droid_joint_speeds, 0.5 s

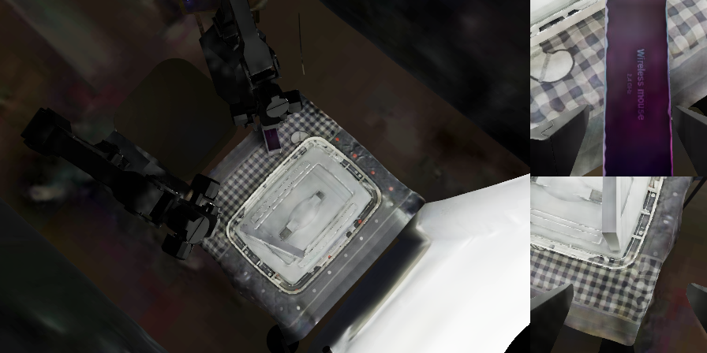R joints 9 82 76 -59 -4 -7, 328 -189 198, 41 13 -90, 29 -96 -1, 86. L joints -25 79 36 -22 5 10, 258 113 41, 35 -26 -90, -59 -81 0, 65. Camera 447 -122 1249, -8 10 -99, 76 66 0

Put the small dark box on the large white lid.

[0.00, 0.00, 0.00, 0.00, 0.00, 0.00, 0.00, 0.00, 0.01, 0.01, 0.00, 0.01, 0.01, 0.59]
